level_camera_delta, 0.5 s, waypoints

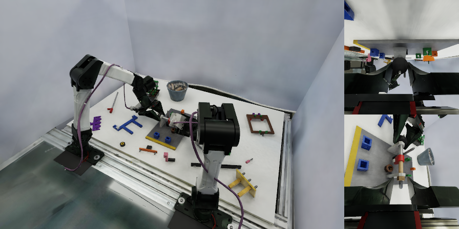R 45 616 670, -63 33 70, 34 -69 63, 43. L -74 625 747, 46 85 -25, 48 0 88, 46. Camera 692, -1 63 77, 100 1 0

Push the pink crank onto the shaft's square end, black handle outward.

R491500475490499500501 L500500500500500500455
